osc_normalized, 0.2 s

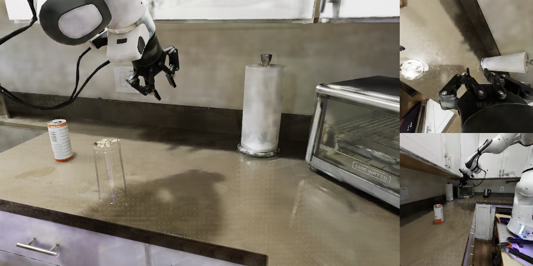R 592 -173 272, 61 2 -79, 70 -49 52, 48. Camera -1 -548 426, 84 39 -37, 42 -91 0

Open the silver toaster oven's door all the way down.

[0.014, -0.111, 0.016, -0.027, -0.027, -0.009, -0.10]
